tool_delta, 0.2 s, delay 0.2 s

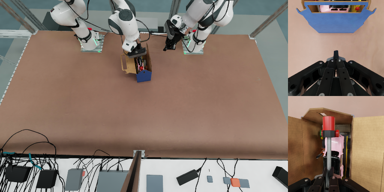R -31 740 565, 17 99 2, -97 17 -16, 8. L 160 671 587, -42 91 -7, -17 -1 99, 0. Camera 932, 1 95 32, 100 -1 0

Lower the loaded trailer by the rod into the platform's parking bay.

R503504537500499500492 L500500500500500500500
